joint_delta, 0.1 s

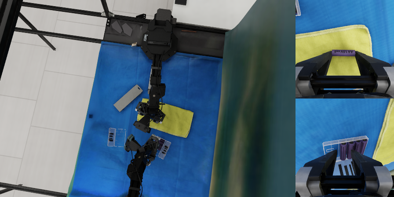R joints -1 10 39 -32 30 -49, 64 -111 24, 29 24 -93, 21 93 31, 28. L joints 4 17 20 -8 43 27, 7 46 27, -7 -18 -98, -95 31 1, 48. Camera 25 -94 1302, -3 18 -98, 99 16 0

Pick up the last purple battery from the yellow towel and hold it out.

R500501497502501497501 L500500500500500500494
